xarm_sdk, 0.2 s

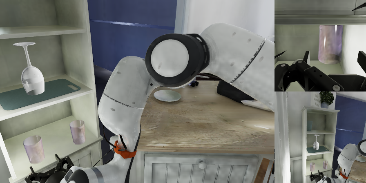R 692 324 -18, 100 -8 0, 8 100 2, 85. Camera 87 479 496, 61 -68 -40, -74 -67 0
arm.set_servo_cartesian([691.5, 324.4, -18.0, 90.0, 89.1, 85.6])
arm.set_gripper_position(814)

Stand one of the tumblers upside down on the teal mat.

arm.set_servo_cartesian([708.8, 325.6, -13.9, -89.3, 89.7, -93.0])
arm.set_gripper_position(812)
